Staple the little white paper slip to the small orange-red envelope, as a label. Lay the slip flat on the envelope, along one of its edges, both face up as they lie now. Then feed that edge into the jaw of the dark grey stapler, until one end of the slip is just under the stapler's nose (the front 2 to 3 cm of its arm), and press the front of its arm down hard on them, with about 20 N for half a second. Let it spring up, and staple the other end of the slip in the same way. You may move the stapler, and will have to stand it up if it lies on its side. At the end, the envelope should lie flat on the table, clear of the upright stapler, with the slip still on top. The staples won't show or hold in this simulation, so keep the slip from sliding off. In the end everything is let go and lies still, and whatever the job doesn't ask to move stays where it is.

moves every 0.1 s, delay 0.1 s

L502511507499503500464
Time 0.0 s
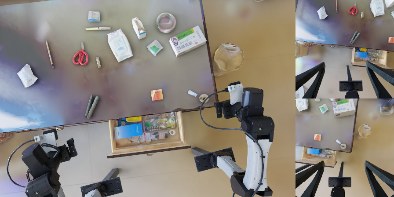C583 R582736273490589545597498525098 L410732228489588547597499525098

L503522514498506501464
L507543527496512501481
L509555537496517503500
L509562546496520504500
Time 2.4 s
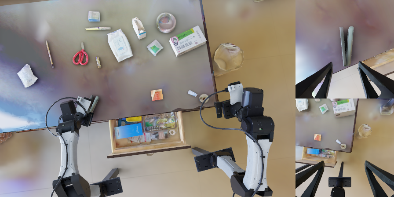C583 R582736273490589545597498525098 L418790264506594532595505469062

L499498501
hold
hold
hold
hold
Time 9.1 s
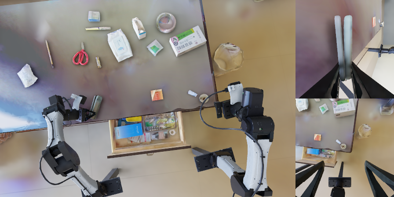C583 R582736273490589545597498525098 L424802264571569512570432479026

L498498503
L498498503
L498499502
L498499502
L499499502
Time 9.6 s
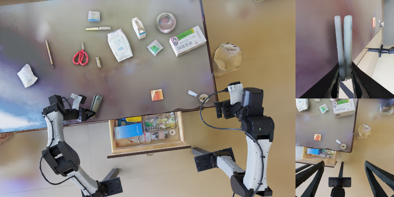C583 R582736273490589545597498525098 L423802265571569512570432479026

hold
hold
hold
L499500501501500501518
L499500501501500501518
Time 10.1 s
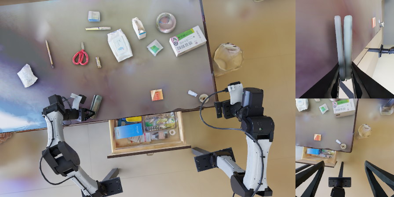C583 R582736273490589545597498525098 L423802265571570512570432478030

L499500501501500501511
hold
hold
hold
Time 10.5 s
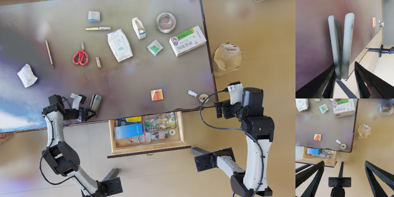C583 R582736273490589545597498525098 L423802265571570512570432478043

L495499502
L491498503
L487497504
L486498502
L487497498496500499500
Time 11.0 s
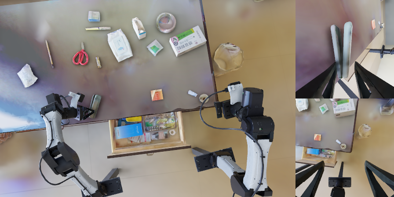C583 R582736273490589545597498525098 L421799268569571516572435475043

L489496494494500498500
L492489492494501502500
L495484490496501506500
L500482490497501514500
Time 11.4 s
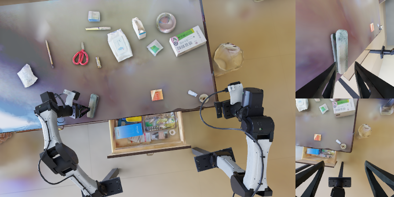C583 R582736273490589545597498525098 L417795270568571518573436474043

L503477491500500522500
L505478495501500528500
L507486501501500531500
L503500506499500532500
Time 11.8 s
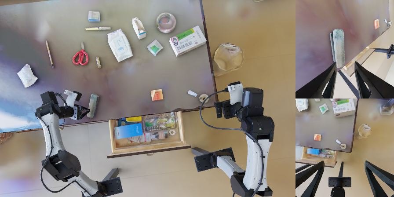C583 R582736273490589545597498525098 L418788268555582518582451472043

L499512506496498533500
L496514506496496534500
L495510506498496535500
L493503506500496530500
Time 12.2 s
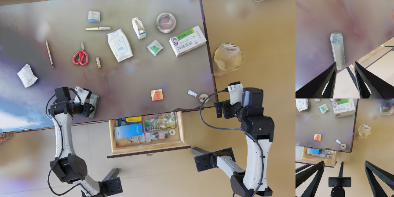C583 R582736273490589545597498525098 L423790271531594513592474470043

L489499506502496524500
L486497503502495517500
L486497501502495512500
L489496499502496509500
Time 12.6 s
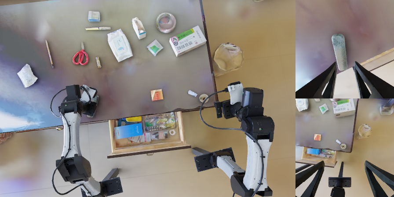C583 R582736273490589545597498525098 L424791272514598512595491470043

L492496499502497507500
L493496499502497506500
L495496500502498505500
L497497501501499503500
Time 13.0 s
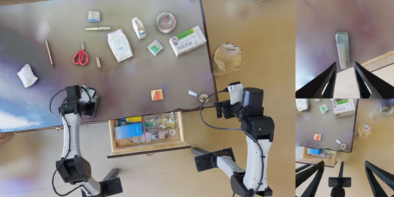C583 R582736273490589545597498525098 L422790272509599514596495472043

hold
hold
hold
hold
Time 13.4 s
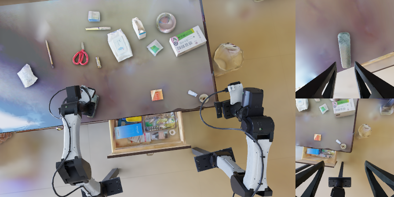C583 R582736273490589545597498525098 L422790272506599514596498473044

hold
L501509500500497499516
L500517499500495499516
L500525499500495500509
L500526500500496500500
